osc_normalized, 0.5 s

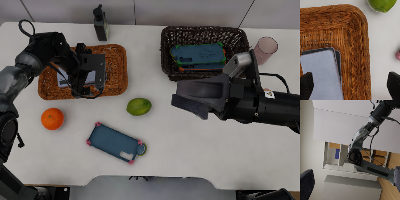R 175 -53 474, 12 99 2, 18 0 -98, 99. L 356 183 135, 6 -25 -97, -100 -3 -5, 92. Camera 3 1 907, 35 0 -94, 2 -100 1

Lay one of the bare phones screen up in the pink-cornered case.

[0.000, 0.000, 0.000, 0.000, 0.000, 0.000, -1.00, 0.163, 0.244, 0.104, 0.041, -0.013, 0.172, -0.86]
